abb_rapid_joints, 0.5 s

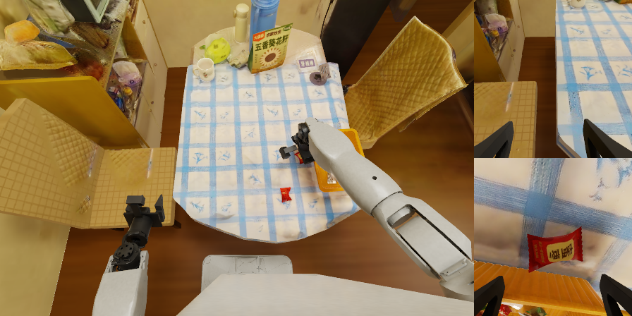R joints -24 -23 43 63 63 -9 71, 569 -221 75, 5 -17 -98, 95 31 -1, 82. L joints -40 7 11 -108 10 7 8, 348 344 188, 89 0 -47, 0 -100 0, 61. Torso joints -89. Base. Head 0 66. Camera 161 59 959, 40 0 -92, 0 -100 0
T_ROB_R: MoveAbsJ [-23.6,-22.8,43.2,62.8,63.4,-9.5,71.4], vmax, fine, tool0;
T_ROB_R: g_MoveTo 81.9;
T_ROB_L: MoveAbsJ [-40.0,7.3,11.4,-107.8,9.5,6.9,8.4], vmax, fine, tool0;
T_ROB_L: g_MoveTo 61.0;
Set_torso [-89.2];
Set_base [0.0,0.0,0.0];
Set_head [0.0,66.4];

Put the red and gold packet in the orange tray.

T_ROB_R: MoveAbsJ [-23.8,-21.7,43.3,60.6,63.6,-9.5,70.0], vmax, fine, tool0;
T_ROB_R: g_MoveTo 82.3;
Set_base [-0.1,-0.2,0.0];
Set_head [0.0,66.5];
